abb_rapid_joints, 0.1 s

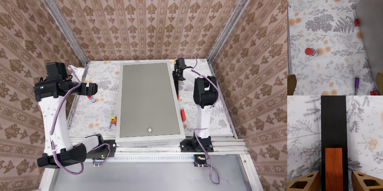R joints 7 128 95 -29 8 14, 533 -249 28, 48 -6 -87, -13 -99 0, 36. L joints 10 67 89 -78 13 17, 258 330 306, 58 -8 -81, -13 -99 0, 92. Camera -108 3 845, 50 3 -87, 0 -100 -3
T_ROB_R: MoveAbsJ [7.0,128.1,95.5,-29.0,7.7,14.1], vmax, fine, tool0;
T_ROB_R: g_MoveTo 36.0;
T_ROB_L: MoveAbsJ [10.5,66.9,89.1,-77.7,12.6,17.3], vmax, fine, tool0;
T_ROB_L: g_MoveTo 91.7;

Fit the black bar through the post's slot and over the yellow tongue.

T_ROB_R: MoveAbsJ [6.9,128.5,96.1,-28.0,7.6,13.9], vmax, fine, tool0;
T_ROB_R: g_MoveTo 35.7;
T_ROB_L: g_MoveTo 92.6;
